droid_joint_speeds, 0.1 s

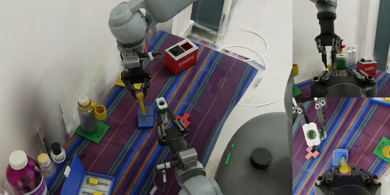R joints 40 84 -92 67 32 -20 -69, 504 13 124, -10 -2 -99, 84 53 -10, 24. L joints 76 -43 -4 -112 -33 -10 10, 411 50 155, 69 -71 -10, -71 -70 6, 25. Camera 141 676 1068, 29 -55 -78, -89 -46 0

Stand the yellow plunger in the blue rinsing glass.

[-0.01, -0.04, 0.03, 0.05, -0.04, -0.05, 0.05, 0.62, -0.36, -0.10, 0.09, 0.60, -0.38, -0.55, 0.93, 1.00]
